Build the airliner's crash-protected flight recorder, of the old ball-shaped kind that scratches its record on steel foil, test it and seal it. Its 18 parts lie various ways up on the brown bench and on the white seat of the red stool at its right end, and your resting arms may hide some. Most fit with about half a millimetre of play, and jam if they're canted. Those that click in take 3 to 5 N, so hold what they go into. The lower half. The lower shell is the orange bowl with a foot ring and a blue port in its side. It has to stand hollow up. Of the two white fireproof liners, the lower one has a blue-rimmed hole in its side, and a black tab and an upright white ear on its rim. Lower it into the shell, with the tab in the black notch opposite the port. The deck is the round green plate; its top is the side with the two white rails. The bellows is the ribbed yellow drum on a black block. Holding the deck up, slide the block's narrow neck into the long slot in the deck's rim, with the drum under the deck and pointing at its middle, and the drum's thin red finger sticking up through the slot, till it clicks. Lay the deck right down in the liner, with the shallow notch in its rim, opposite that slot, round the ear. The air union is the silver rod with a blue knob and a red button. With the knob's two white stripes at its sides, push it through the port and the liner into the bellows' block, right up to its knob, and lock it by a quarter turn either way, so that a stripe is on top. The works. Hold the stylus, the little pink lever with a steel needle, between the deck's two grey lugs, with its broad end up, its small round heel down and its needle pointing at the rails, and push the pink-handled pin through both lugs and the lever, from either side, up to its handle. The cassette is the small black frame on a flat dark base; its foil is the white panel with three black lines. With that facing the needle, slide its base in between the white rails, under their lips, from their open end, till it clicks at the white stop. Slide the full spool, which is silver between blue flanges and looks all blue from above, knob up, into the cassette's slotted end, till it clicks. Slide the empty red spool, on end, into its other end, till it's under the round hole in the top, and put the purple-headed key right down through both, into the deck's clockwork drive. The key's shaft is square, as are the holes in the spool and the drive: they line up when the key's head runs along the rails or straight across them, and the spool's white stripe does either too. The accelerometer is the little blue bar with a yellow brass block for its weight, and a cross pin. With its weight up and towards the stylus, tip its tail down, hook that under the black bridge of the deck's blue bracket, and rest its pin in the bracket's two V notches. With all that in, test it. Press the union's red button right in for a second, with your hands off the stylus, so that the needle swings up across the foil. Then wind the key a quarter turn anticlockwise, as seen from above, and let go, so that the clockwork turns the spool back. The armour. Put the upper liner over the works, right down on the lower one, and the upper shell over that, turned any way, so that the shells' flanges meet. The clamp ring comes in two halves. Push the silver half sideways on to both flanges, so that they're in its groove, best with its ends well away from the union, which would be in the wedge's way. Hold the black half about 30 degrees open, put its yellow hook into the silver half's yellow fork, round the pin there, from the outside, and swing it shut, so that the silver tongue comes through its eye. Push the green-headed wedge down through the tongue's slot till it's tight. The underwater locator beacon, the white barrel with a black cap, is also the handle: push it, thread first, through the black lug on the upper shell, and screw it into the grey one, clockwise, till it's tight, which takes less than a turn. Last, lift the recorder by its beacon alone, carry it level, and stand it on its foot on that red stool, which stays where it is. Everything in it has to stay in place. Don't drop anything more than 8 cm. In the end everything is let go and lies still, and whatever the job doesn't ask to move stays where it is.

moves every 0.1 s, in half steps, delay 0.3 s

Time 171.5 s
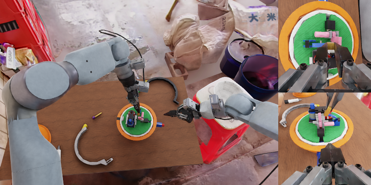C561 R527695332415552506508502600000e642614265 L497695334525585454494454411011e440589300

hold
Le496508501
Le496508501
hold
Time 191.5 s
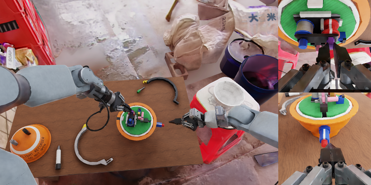C561 R536711327412547506508502600000e642618266 L493696340563578496507499600007e424569285

R488514496
R484508498
R486508498500500502500
R486508496e487494523
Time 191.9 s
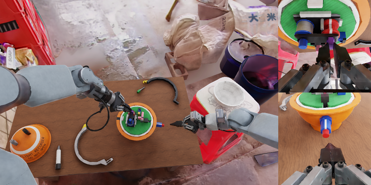C561 R536715327412547506508502600000e640618269 L493696340563578496507499600007e424569285

R486510496e487492525
R492506499
R496502499
hold
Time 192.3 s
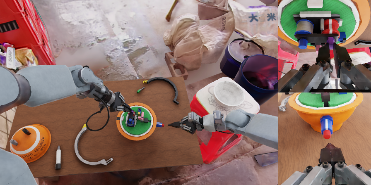C561 R534716327411546506508503600000e639618271 L493696340563578496507499600007e424569285

R496498501
R496498501
R496500499
hold
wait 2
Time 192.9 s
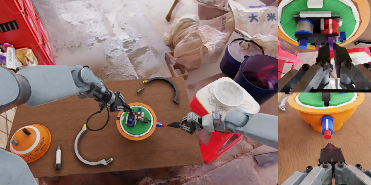C561 R534717327411546506508503600000e638618273 L493696340563578496507499600007e424569285

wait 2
R490498501
R482498500
R482498496
R484498496502500500500
R486498498
R484498496
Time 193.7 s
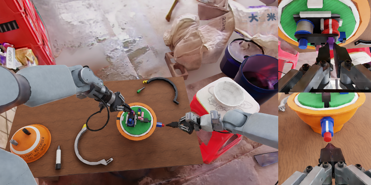C561 R531717327411546506508503600000e637618274 L493696340563578496507499600007e424569285

R488498496
R486498496
R484498498
R484498498
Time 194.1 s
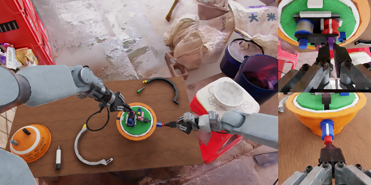C561 R530716327412546507509502600000e637618274 L493696340563578496507499600007e424569285

R488498496e495492509
R493498495e495492507
R493496495
R493494495
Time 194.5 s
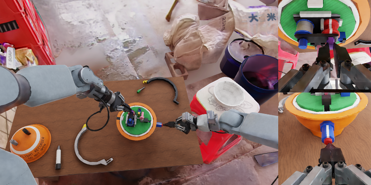C561 R528717327412546507509502600000e636618275 L493696340563578496507499600007e424569285

R493494495
R494496497
R496496499
R496496499
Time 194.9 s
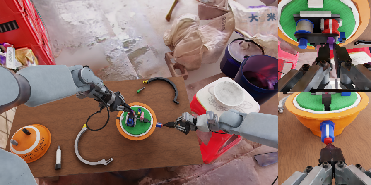C561 R528717327412547507509502600000e636617275 L493696340563578497507499600007e424569285

R496496499
R496496499
R496496499
R496496499
R496496499
R496496499
R498496500
R498496500
R498496502
R498496502
R498496502
R498496502
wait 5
R517498496500504500500
R534496490500508500500
R529470498498508498500
R511444509499506494500
R495424524501504492500
R485420526501504492500
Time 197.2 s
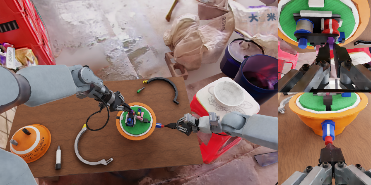C561 R530714325412547508511503599000e639615272 L493696340563578497507498600007e424569285

R485430526501502494500
R489442521501502496500
R500472514
R507494507
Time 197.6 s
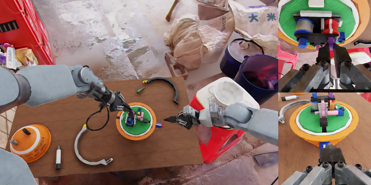C561 R527699329415551509512502599000e641610267 L493696340563578497507498600007e424569285

R514508504
R514508504
R514508504
R514508504
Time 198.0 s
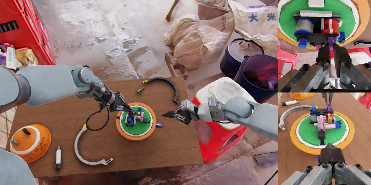C561 R525694330415552510512501599000e641608266 L493696340563578497507498600007e424569285

R510506503
R506504503
R504504501
R504502501
hold
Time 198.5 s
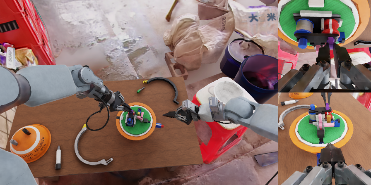C561 R526695331415552510513502599000e642608265 L493696340563578497507498600007e424569285

hold
hold
hold
L500500498500492500494
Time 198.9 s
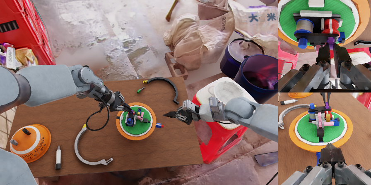C561 R527695331415552510513502599000e642608265 L493696340563578497507498600007e424569285

L500500500500482500494
L500500498500472500494
L498500498500466500494
L499500494498464500494
L499500494498462500494
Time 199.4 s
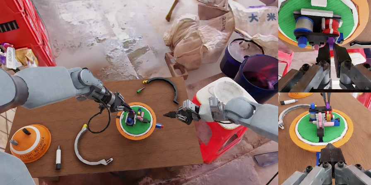C561 R527695331415552510513502599000e642608265 L493696341563578505495498600007e423567283

L499500494500464500494
L499500492500464500494
L499500492500464500494e506480487
L499500492498464500494e511480489
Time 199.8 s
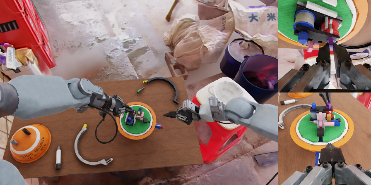C561 R527695331415552510513502599000e642608265 L492696342559578522467498595007e421564279

L499500494498464500494
L499500494500466500494
L499500494500466500494
L499500494500464500494
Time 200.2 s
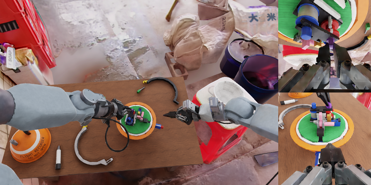C561 R527695331415552510513502599000e642608265 L491696342551577538442498582007e421561277

L499500494500464500494
L501500494498464500494
L503500494498464500494e519502512
L505500495500466498494
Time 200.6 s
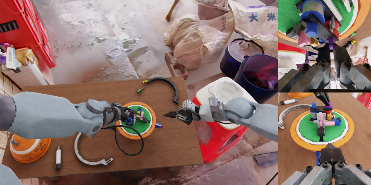C561 R527695331415552510513502599000e642608265 L489695342538577551422498563007e422561277

L505500495500466498494
L505500495500466500494
L505500495500466500494
L507500495500464498494
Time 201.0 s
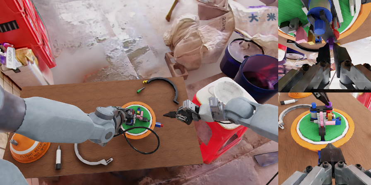C561 R527695331415552510513502599000e642608265 L488696342523577560408498539007e426562280

L507500495498466498494
L506500497498468498494e507534527
L506500497500474498494e499536524
L508500497500478498494
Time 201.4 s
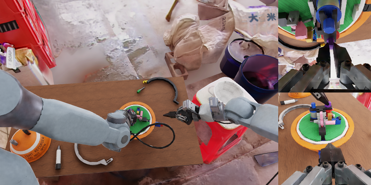C561 R527695331415552510513502599000e642608265 L487695341506577564401498512007e430566285

L508500499500490498494
L508500499e494510503
L504500499e490508501
L504500499
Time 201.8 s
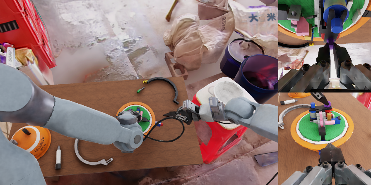C561 R527695331415552510513502599000e642608265 L487695340496576564400498497007e431570289

L504500499
L504500499
L504500499
L504500499
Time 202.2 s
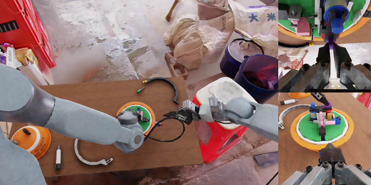C561 R527695331415552510513502599000e642608265 L487695340497576564400498497007e431571290

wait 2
L500500500500500500528
L500500500500500500528
L496498501500500500522
L493498505502498500506e486510500
L495476505e477502491
L496458501
L497446506
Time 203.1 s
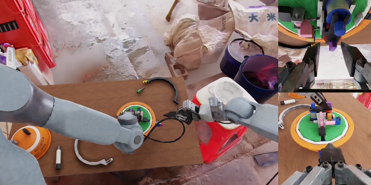C561 R527695331415552510513502599000e642608265 L487695340498576564400499498033e429571289

L497446508
L497466506
L497486506
L494496503
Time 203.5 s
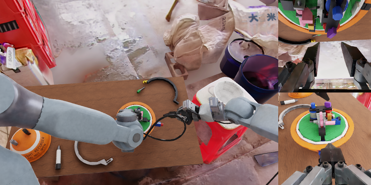C561 R527695331415552510513502599000e642608265 L487687339498577564400499497033e426569286

L493496505
L493496505
L493496505
L496498503
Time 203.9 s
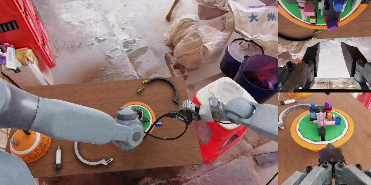C561 R527695331415552510513502599000e642608265 L488686340498577564400499498033e425568284

L496498503
L498500502
hold
hold
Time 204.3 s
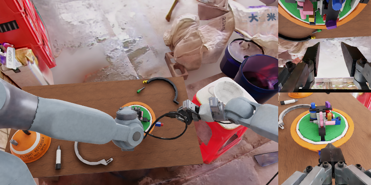C561 R527695331415552510513502599000e642608265 L487686340497576564400499497033e425567284

hold
hold
hold
R513502506497502492540
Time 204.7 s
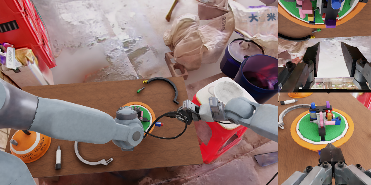C561 R527695331415552510513502599000e642608265 L487686340497576565400499497033e425567284

R529502512496506483540
R544496522497510477531
R552496523493512473511
R555496525493512473500
R557496526493510473500
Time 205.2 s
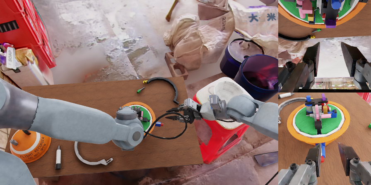C561 R533697333423562512518504598037e643607263 L487686340497576565400499497033e425567284

R561496526491512473500
R564496532489512472500
R539496523494506483500
R539498523496506483500
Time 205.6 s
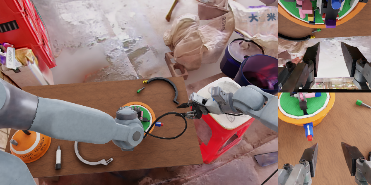C561 R546697338439578514529506596039e643604260 L487686340497576565400499497033e425567284

R556504521491508477500
R545498524494506481500
R546496522496506481500
R560502520495508479500
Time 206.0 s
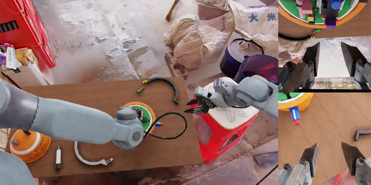C561 R557697342452587512536507593039e642601261 L487686340497576565400499497033e425567284

R560500522496508481500
R562500520498508482500e485460508
R566500517501508480500e485454506
R568498517501506480500
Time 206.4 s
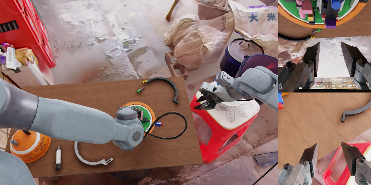C561 R569698346465593511542505591039e641596263 L487686340497576565400499497033e425567284

R569500511502506482500
R569500511506508483500
R568500507506508485500e498474484
R558500501506506487500e496468485
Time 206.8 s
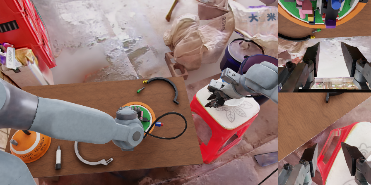C561 R583698349479597513547499588039e639591262 L487686340497576565400499497033e425567284

R552498501508504487500
R540500499506504489500
R531502498505504493500e493474493
R520500501505502495500e486464500
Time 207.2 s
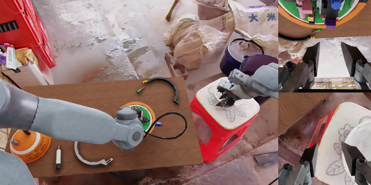C561 R596698350490598519551489585039e640587259 L487686340497576565400499497033e425567284

R518498498503500494500
R514498500
R514498502502500496500e483468506
R512498502e479460509
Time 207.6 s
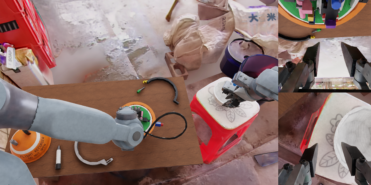C561 R602699350494597522553485583039e639583258 L487686340497576565400499497033e425567284

R514496500501500494500
R512500500
R510498499502500496500e479466509
R508498501e470456514
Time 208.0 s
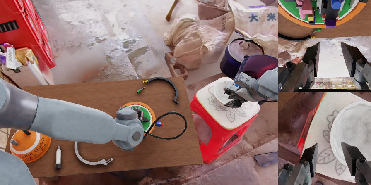C561 R605699350496597523553482583039e636579258 L487686340497576565400499497033e425567284

R506498499
hold
hold
R498496502
